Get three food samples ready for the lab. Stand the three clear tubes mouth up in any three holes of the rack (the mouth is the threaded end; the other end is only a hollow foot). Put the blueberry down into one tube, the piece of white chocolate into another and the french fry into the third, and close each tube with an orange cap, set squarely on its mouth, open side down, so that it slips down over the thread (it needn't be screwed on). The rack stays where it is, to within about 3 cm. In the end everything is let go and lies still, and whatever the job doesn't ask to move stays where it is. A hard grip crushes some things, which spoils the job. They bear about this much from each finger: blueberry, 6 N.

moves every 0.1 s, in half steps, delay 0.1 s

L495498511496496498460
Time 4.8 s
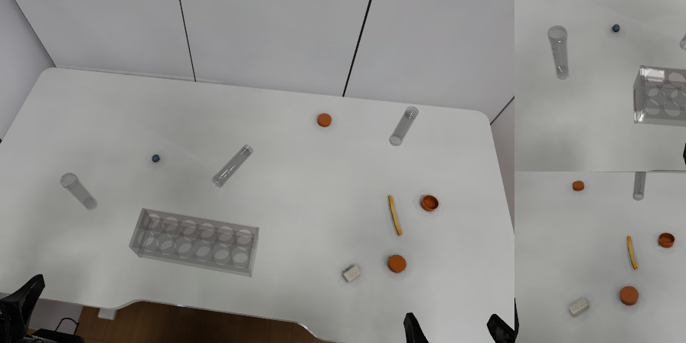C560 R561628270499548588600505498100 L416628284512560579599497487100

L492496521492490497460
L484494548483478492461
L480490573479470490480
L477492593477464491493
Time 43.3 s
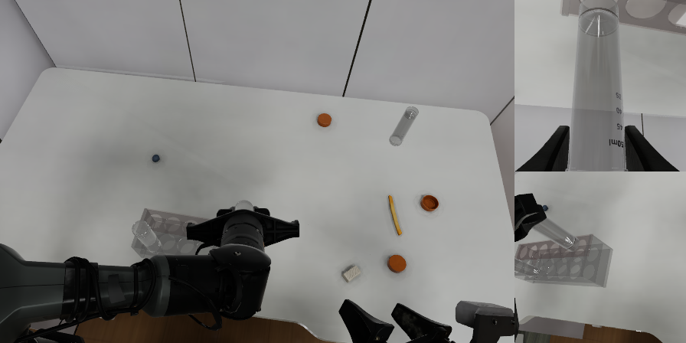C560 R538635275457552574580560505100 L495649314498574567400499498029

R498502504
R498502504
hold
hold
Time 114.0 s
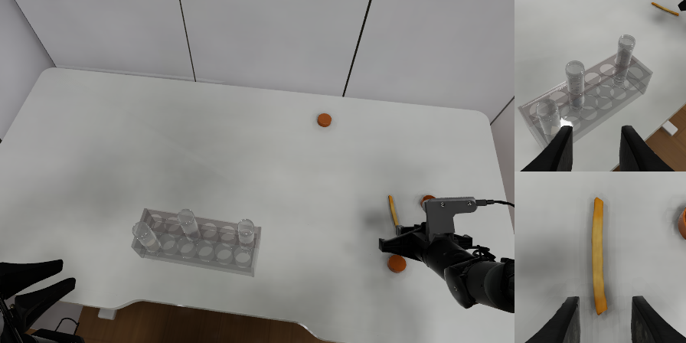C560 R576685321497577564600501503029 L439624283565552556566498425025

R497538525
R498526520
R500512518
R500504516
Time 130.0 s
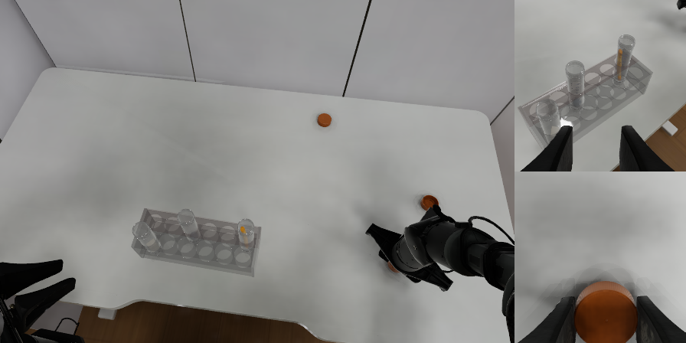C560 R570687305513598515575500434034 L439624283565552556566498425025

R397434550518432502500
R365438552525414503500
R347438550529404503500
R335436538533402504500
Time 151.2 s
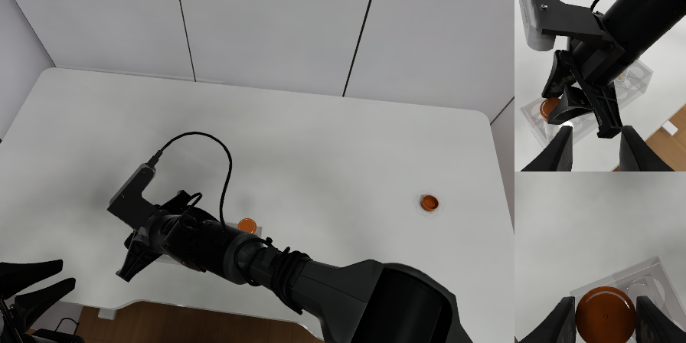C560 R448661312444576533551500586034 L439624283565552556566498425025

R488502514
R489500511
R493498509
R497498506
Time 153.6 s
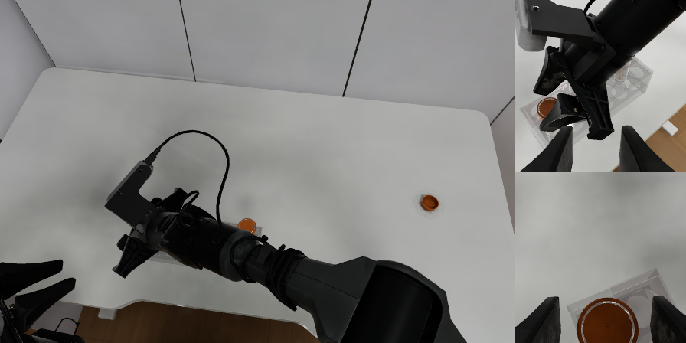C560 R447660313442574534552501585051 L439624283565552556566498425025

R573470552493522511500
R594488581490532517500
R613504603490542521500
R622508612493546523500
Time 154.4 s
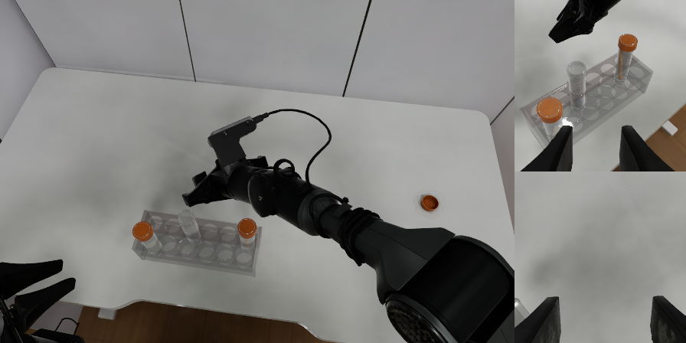C560 R483660344450567555584521551051 L439624283565552556566498425025

R656508572505554505500
R663506569509556505500
R667510551504556502500
R665516535500552498500
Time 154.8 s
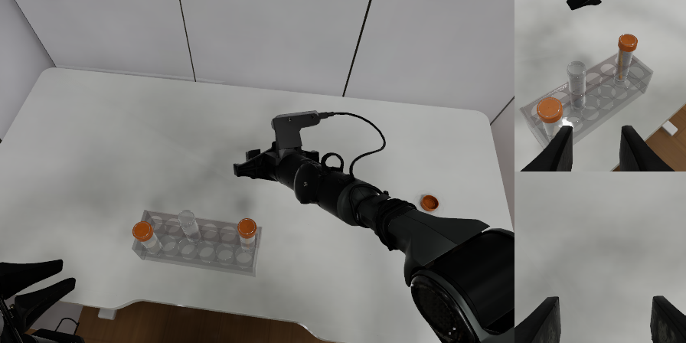C560 R509663356468564570595523522051 L439624283565552556566498425025

R667522516496552496500
R670524506495552495500
R670524492495552493500
R671524482495552491500
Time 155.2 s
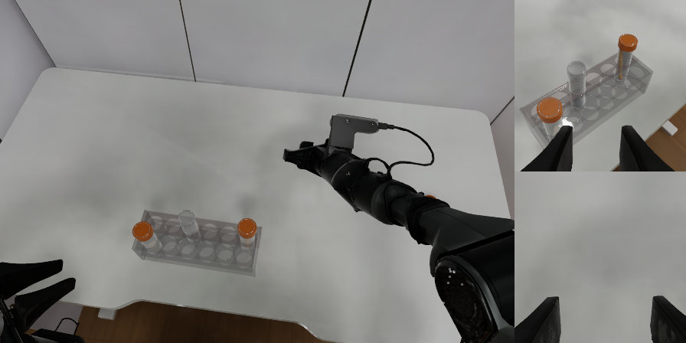C560 R538668359493567574597521491051 L439624283565552556566498425025

R669526466493552489500
R666526454491552489500
R660528437487550489500
R656528427485550490500
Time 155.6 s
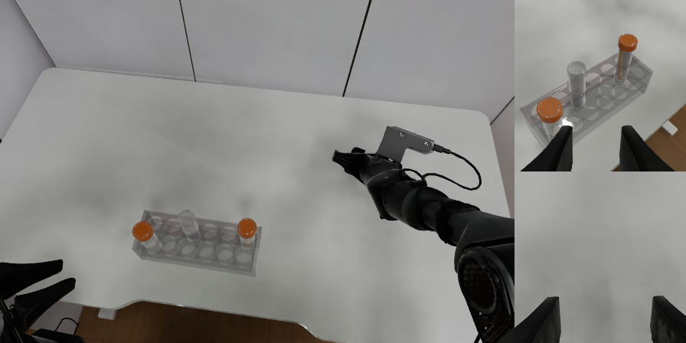C560 R566673353519570569591514460051 L439624283565552556566498425025

R643528415483548490500
R632526408483546490500
R597520420485536492500
R569512437487526493500
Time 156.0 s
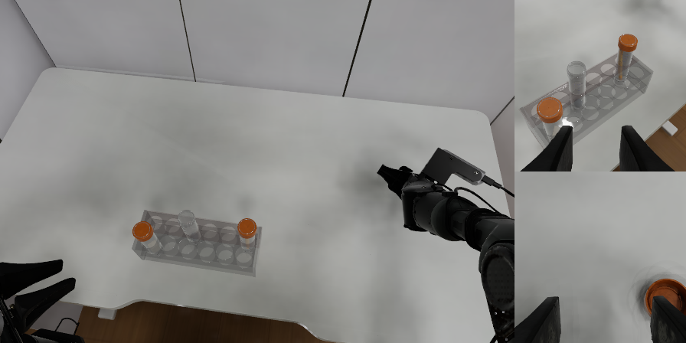C560 R589678340541574553576505435051 L439624283565552556566498425025

R534504464494512497500
R512500480
R501498490
R497496494
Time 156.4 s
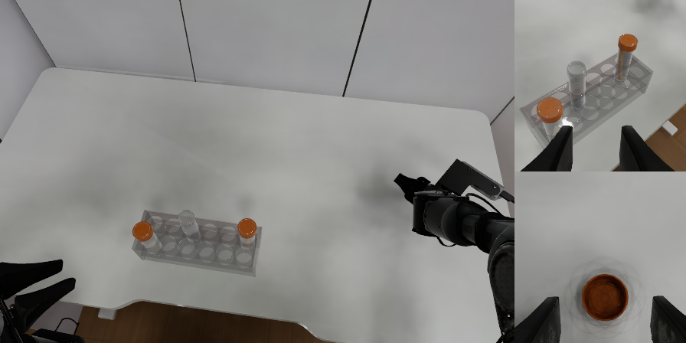C560 R593679336545575549572502431051 L439624283565552556566498425025

R497496494
R497496494
R498496496
hold
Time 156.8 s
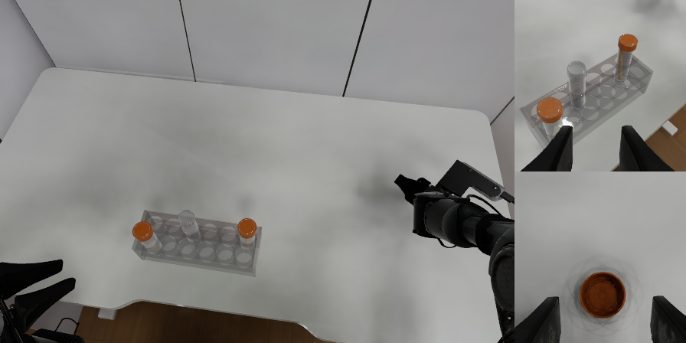C560 R593679335545575549572502431051 L439624283565552556566498425025

hold
hold
hold
R500508502
R503514506
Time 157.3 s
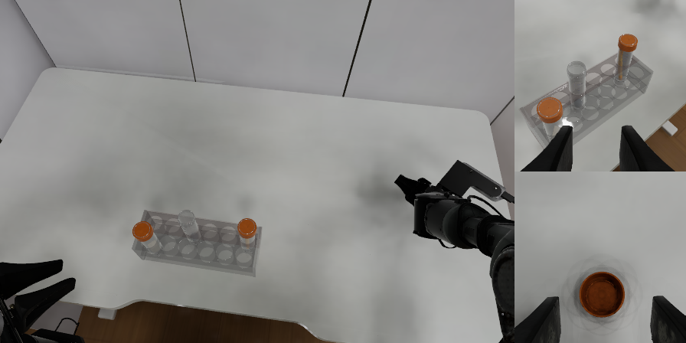C560 R593678335545575549573502432051 L439624283565552556566498425025

R505530509
R510548513
R512558517
R513558521
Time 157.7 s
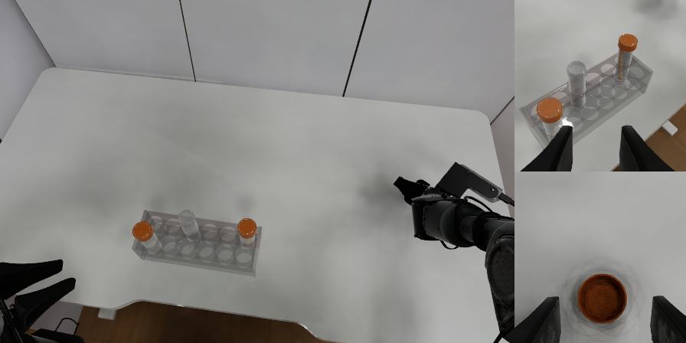C560 R594684336545575549573501432051 L439624283565552556566498425025

R510544519
R508532517
R507518511
R507510509
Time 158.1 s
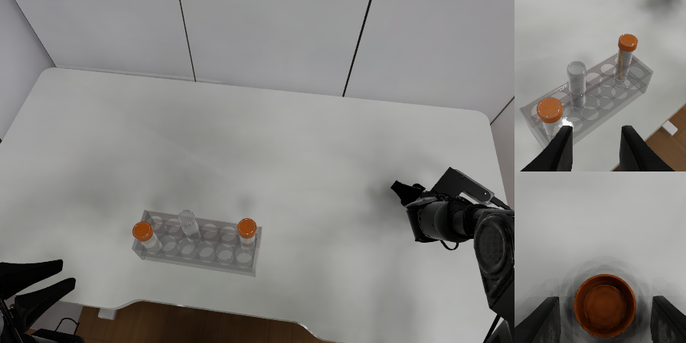C560 R595689338543576549573502432051 L439624283565552556566498425025

R507506507
R507504505
R505504505
R505504505
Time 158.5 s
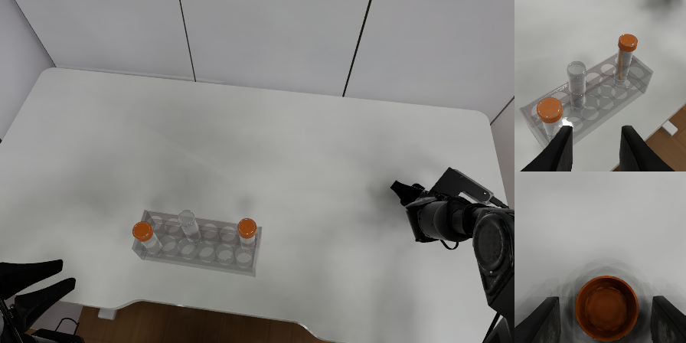C560 R595690338543575549573502432051 L439624283565552556566498425025

R505504505
R504502502
hold
hold
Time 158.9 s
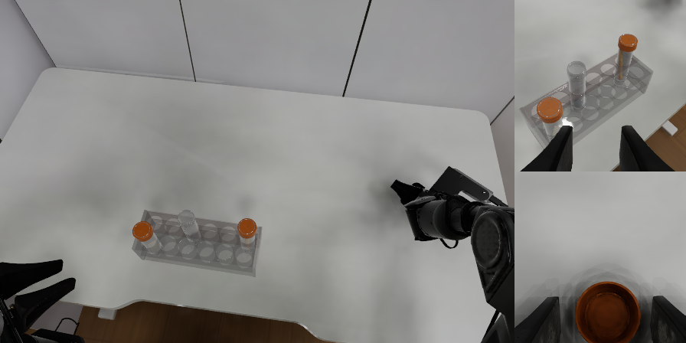C560 R596690339544575549573502432051 L439624283565552556566498425025

hold
hold
R500502500498500500476
R500502500498500500476
R500500500498500500488
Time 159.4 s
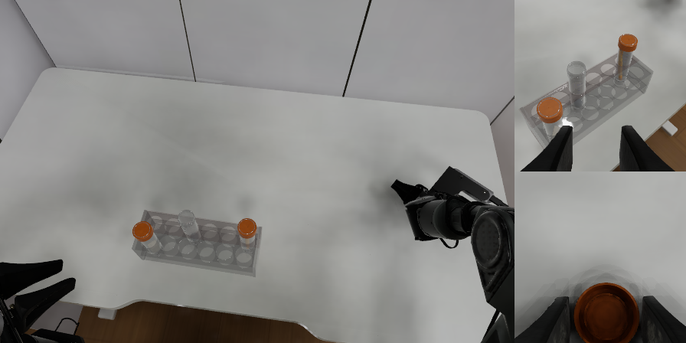C560 R596690339544575549573501431033 L439624283565552556566498425025

R498500500498500500495
R498502500500498500495
R498500500500498500495
R498500500500500500505
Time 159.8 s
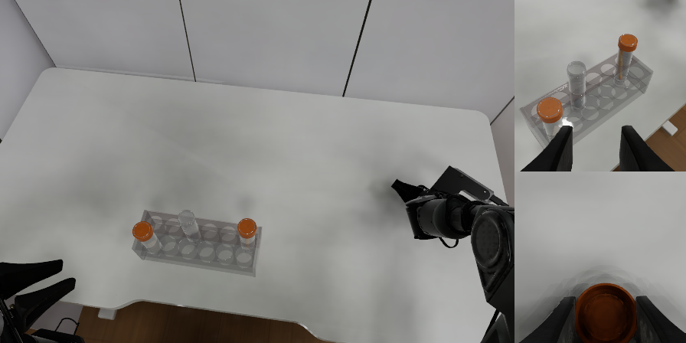C560 R596690339545575549573501432033 L439624283565552556566498425025

hold
hold
hold
hold
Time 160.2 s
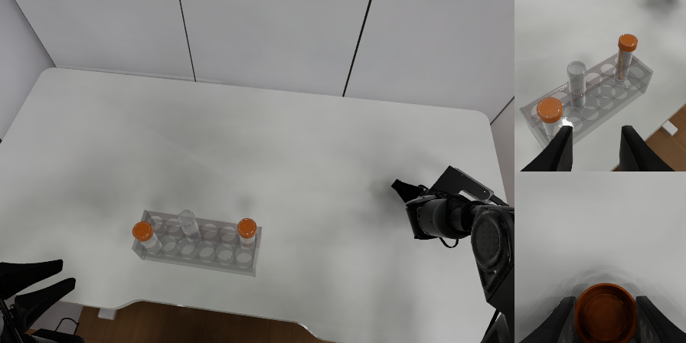C560 R596690339545575549573501431033 L439624283565552556566498425025

R498490498 L508492515499494494534
R500478498 L518484532501490488534
R483456506503498508500 L542468564501482474519
R465436514510498515500 L561458587502476464500
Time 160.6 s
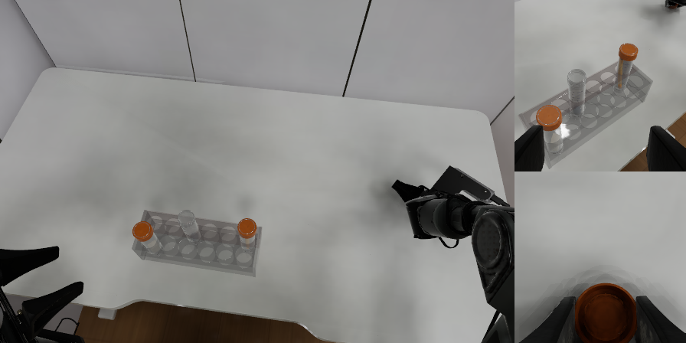C560 R596688338545576547573500431033 L442621287566547558569493428059

R419428532520494534500 L585454589503480453500
R378428543528490549500 L600452581502488447500
R344428545532486563500 L617450553499504440500
R326426541531484571500 L628448527498516434500
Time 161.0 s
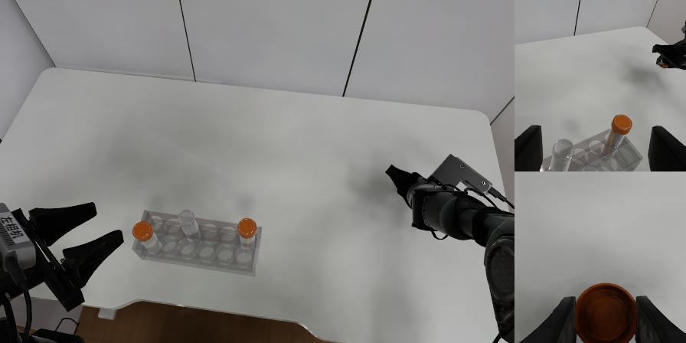C560 R580678343526578558572524435033 L457613300572528563569475432059

R322420525525484574500 L624474495487526441500
R320414513521484574500 L614500476476532450500
R324408497515482575500 L585512468474530465500
R327406482509480573500 L564512464477530475500
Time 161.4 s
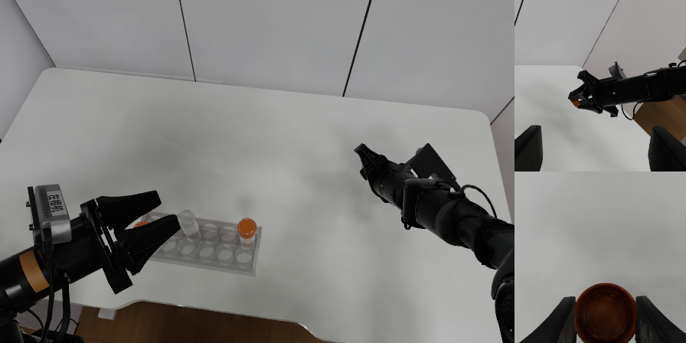C560 R552666347491573568559559445033 L475610299586510550548450428059

R331402464503476572500 L537510471488522485500
R335398451500472568500 L518508486493512495500
R343392436496470567500 L505510495
R350388425494468565500 L502510500
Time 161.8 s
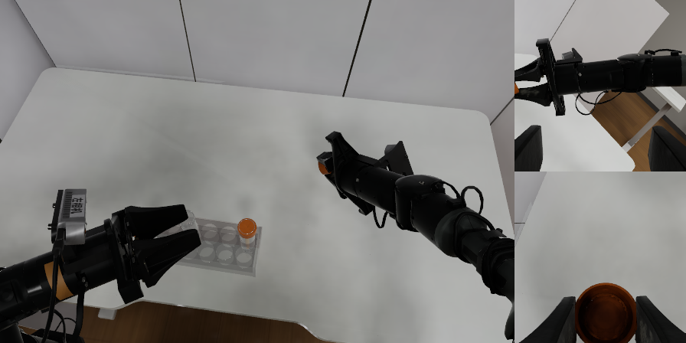C560 R526652340456562565539578451033 L480610295591506541537444426059

R358386410489468564500 L502508502
R367386399485464560500 L500508502
R380386385481462557500 L500506500
R390386374478460555500 L500506500
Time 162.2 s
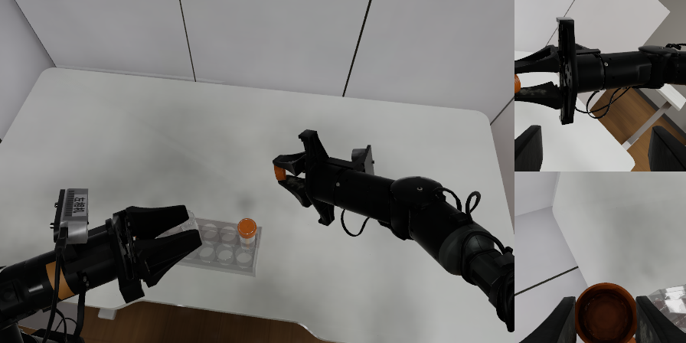C560 R504635326428548550521584450033 L480611295591507541537444426059

R406388368478458551500 L500506500
R419392365475458545500
R444414388480464535500
R461434412485472526500
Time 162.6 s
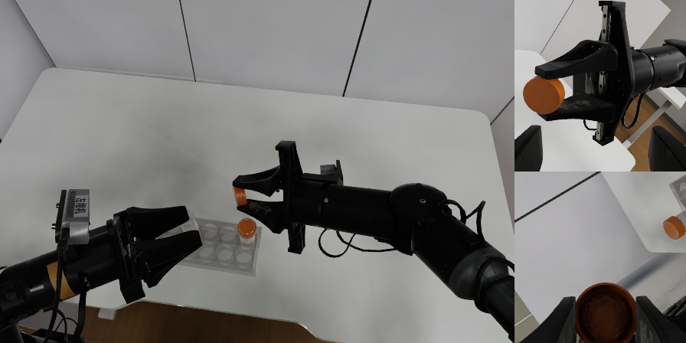C560 R491619307410533528512581443033 L480612295591507541537444426059

R480458448492484515500
R491472471495492509500
R496482484499496506500
R496484486501496506500
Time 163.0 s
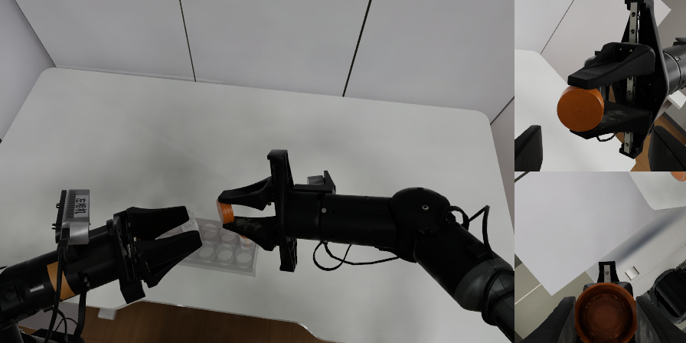C560 R489616302407529522511579440033 L480612295591507541537444426059

R496484486502496504500
R496484486502494504500
R497488488
R497492494
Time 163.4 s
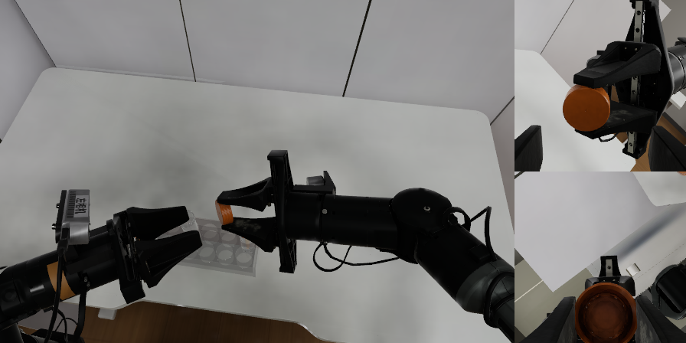C560 R488615300406528520511579440033 L480612295591507541537444426059

R500494498
R500496500
hold
hold
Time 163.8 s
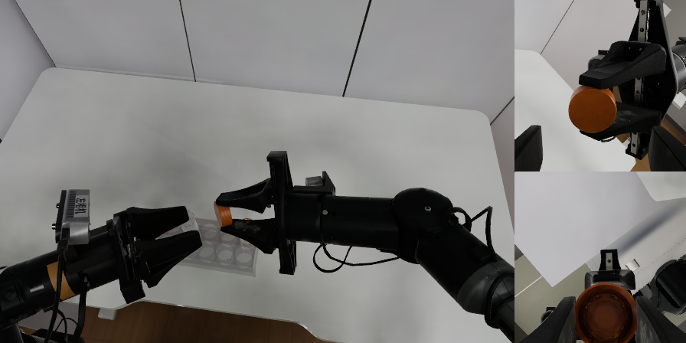C560 R488614300406527520511580441033 L480612295591507541537444426059

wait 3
L506500501
L515500504500500498500
L525500511
L536498516502498496500
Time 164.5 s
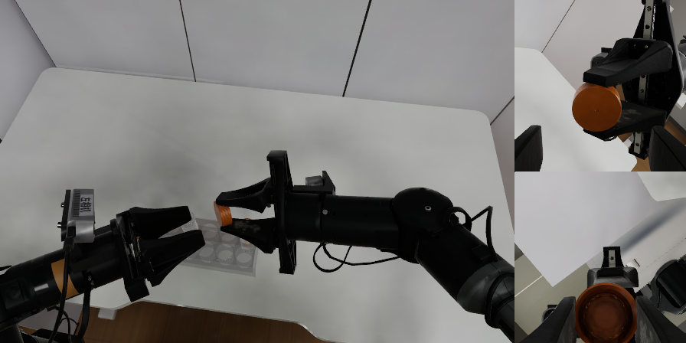C560 R488614300406527520511580441033 L482613296591509541538443427059

L543494519
L543486521505498495500
L534482516505500495500
L525482511504500496500
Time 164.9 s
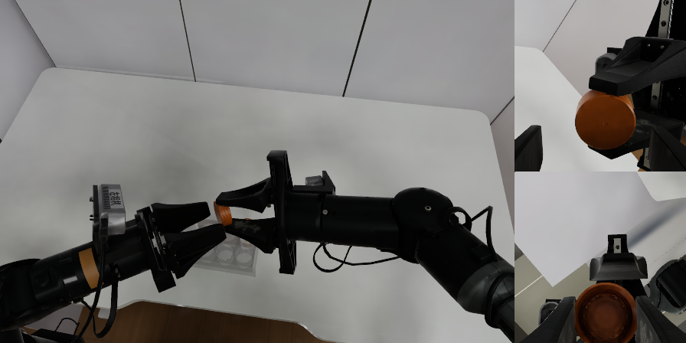C560 R488614300406527520511580441033 L488615299591509541539443428059

L517484506
L510484503
L506484501
L506484501
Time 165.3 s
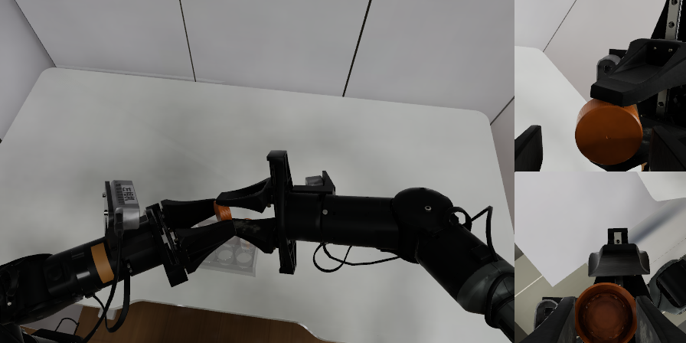C560 R488614300406527520511580441033 L490616300591509541539443428059

L504484500
L504484500
L504486500
L502490500
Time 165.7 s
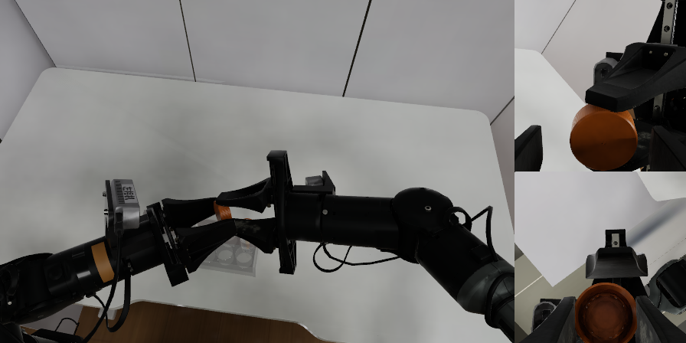C560 R488614300406527520511580441033 L490614300591508541538443427059

L500496500
hold
hold
L500500500502500500468
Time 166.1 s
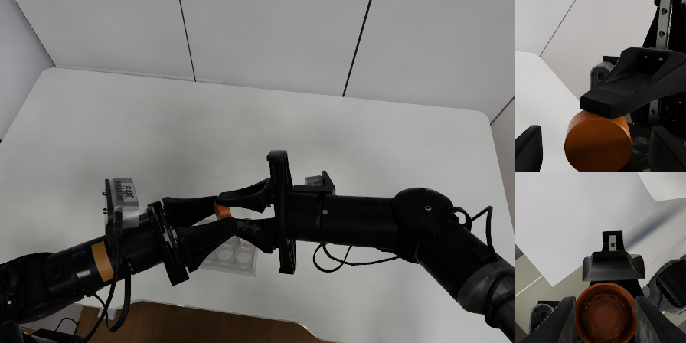C560 R488614300406527520511580441033 L490614300591508541538443427059

L500500500502500500469
L500500500500500500483
L500502500500500500494
L500502500500500500494
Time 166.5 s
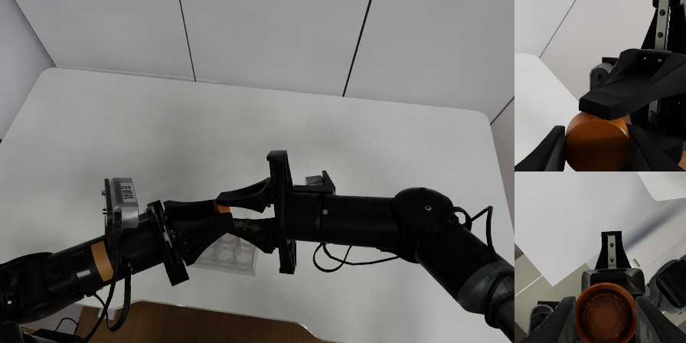C560 R488614300406527520511580441033 L490613300591507542538444427033

L500502500500500500494
L500502500500500500505
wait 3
R500500500498502500514
R500500500498502500514
R500500500498500500509
L500504500
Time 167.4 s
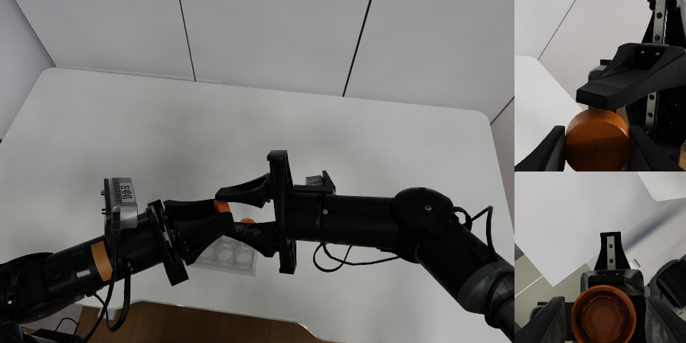C560 R488614300406527520510580441045 L490613300591506541537443426033

L500504500
L500504500
L500504500
hold
R508498499 L492506499498500504500
R518496498 L486510500499498506500
R530498482505496495500 L472538519501490524500
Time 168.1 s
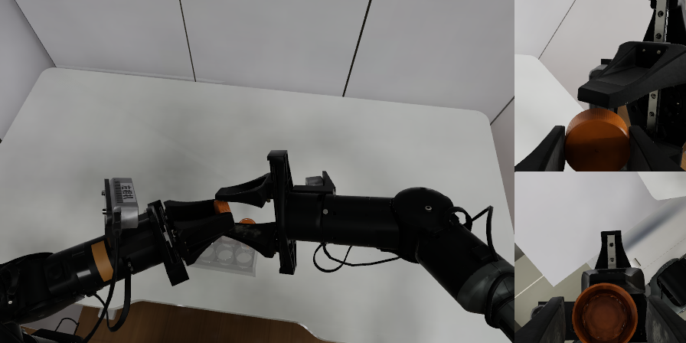C560 R489613300406527520510579440045 L490614300591508541538444427033

R541500469513492488500 L462562537505484540500
R537520439529482472500 L449604558504480568500
R528540416541472457500 L440628572502480584500
R527556408558464445500 L427640565493486595500
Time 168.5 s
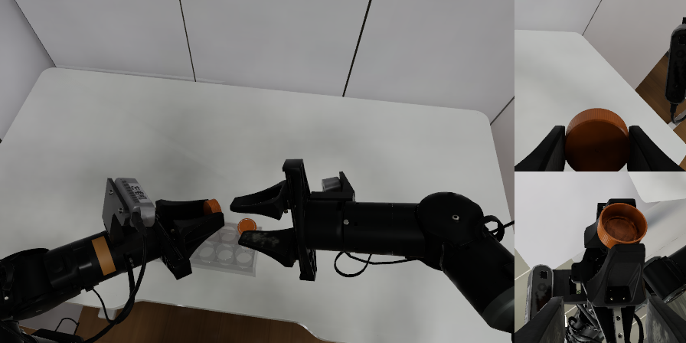C560 R495614292408535517524585453046 L483628308580534550560461430033

R530560410569460439500 L418642552487494598500
R540556431581460440500 L409636527479504595500
R548548450588462443500 L404620507474514590500
R555532471594464447500 L425584493474514566500
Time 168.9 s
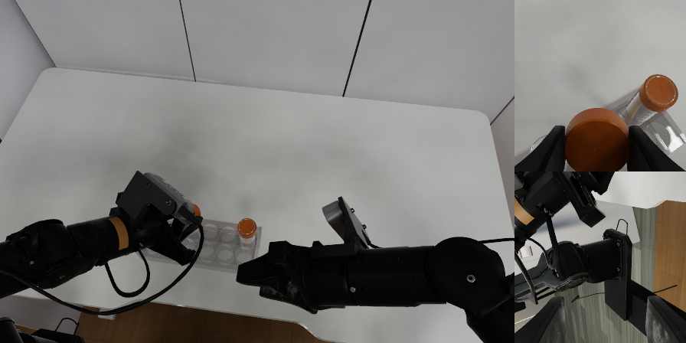C560 R500621277419557514558582500046 L469652314549575544573492433033

R556518483597464450500 L442556487475512545500
R556500499602466458500 L467526494487506524500
R556484510604466461500 L486508498493502511500
R550468516601468468500 L494498503
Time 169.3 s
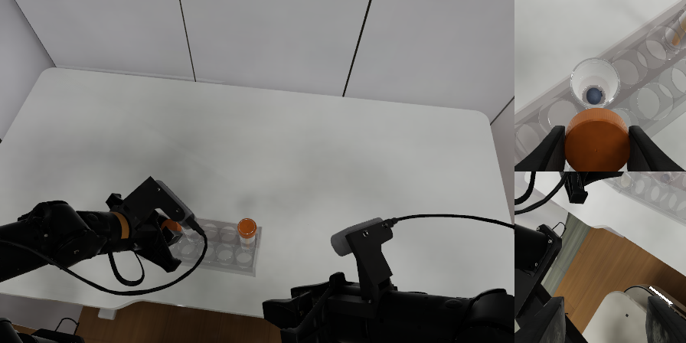C560 R509622274430564531569551552046 L462660312535588534570500429033

R545456521600470474500 L498494504
R534458518580478480500 L499494506
R522466516561484487500 L499496506
R512478513536492494500 L498496504
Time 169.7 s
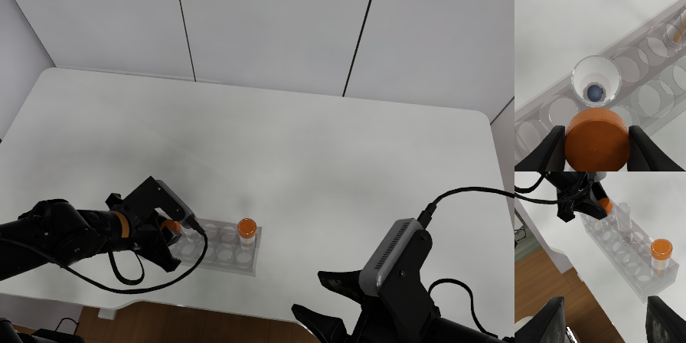C560 R516614276430553548562511577046 L463660312534588534570500429033

R503492510518498498500
R499498506508498501500
R498498504
R496498504
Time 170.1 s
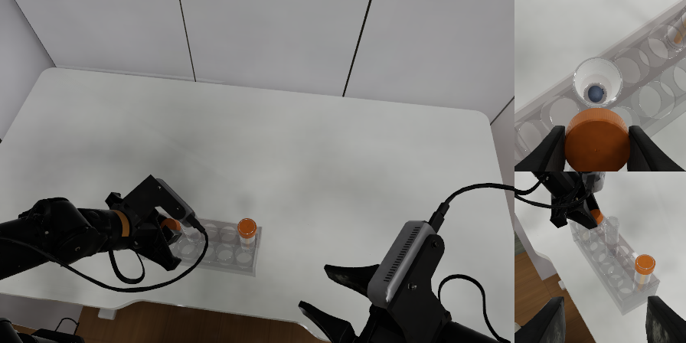C560 R517614277431551551562506579046 L462659312534588533571500429033

R496498502
R496498504
R498500502
hold
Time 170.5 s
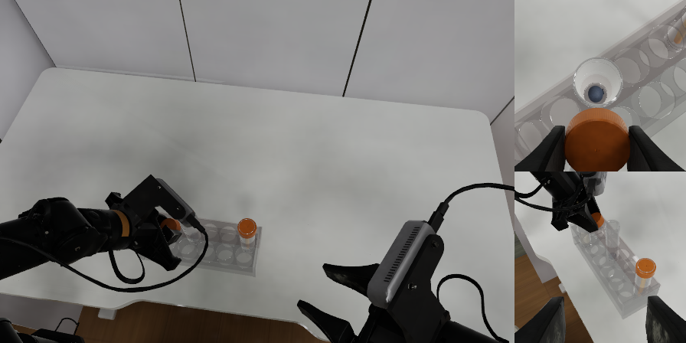C560 R516613277430550551561505579046 L462659312534588534571500429033

hold
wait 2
L507500507502500498500
L514500514505500495500
L520504520505500495500
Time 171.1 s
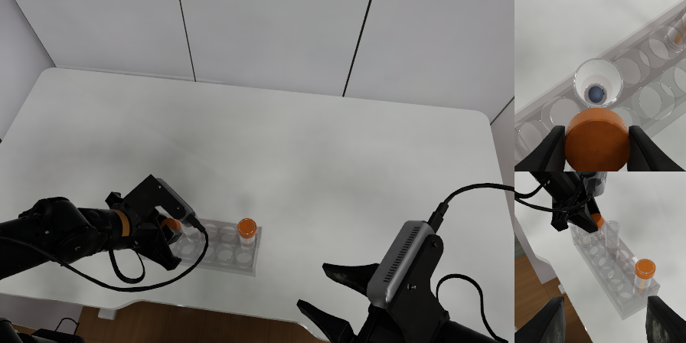C560 R516613277430550551561505579046 L463660312534588534571500429033

L527506523505500493500
L525504523
L522502519502502498500
L520502516
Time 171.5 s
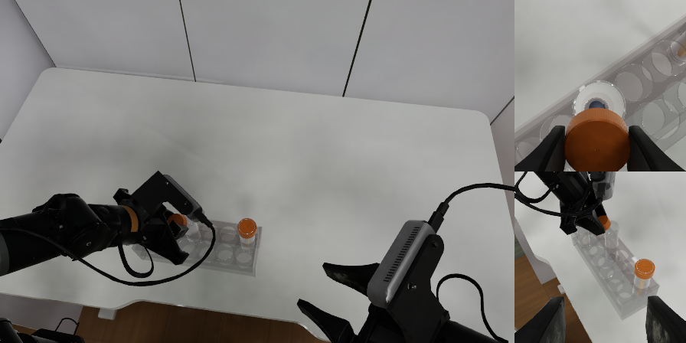C560 R516613277430550551562505579046 L466661316535587535571500430033

L518502514500500500500
L513504511495500505500
L509506507491500507500
L504506502487502512500
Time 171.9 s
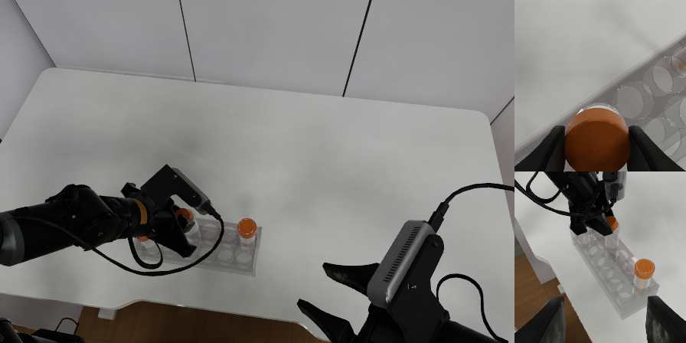C560 R516613277430550551561505579046 L468661318533588533571500430033

L502508498486502514500
L502510496484502516500
L502510496482500516500
L501510494482502518500
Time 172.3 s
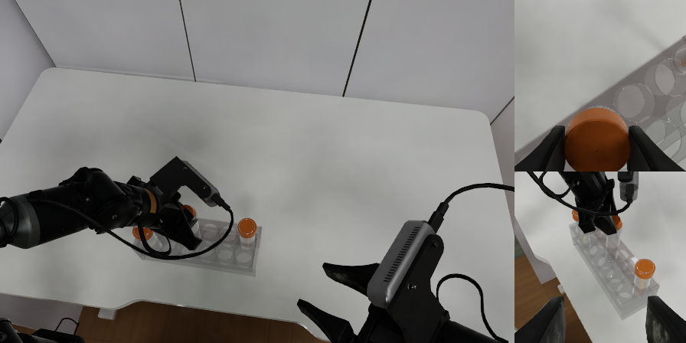C560 R516613277430550551561505579046 L469661319527593527571500430033

L499512494482502518500
L499512492482502518500
L501512492482502516500
L501512492482502516500
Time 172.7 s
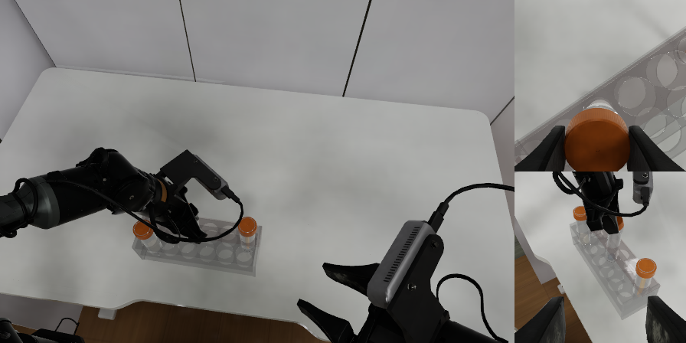C560 R516613277430550551561505579046 L469661320518597518571500430033

L501512494484502514500
L504506496485502512500
L504506496487502510500
L504506496489502509500
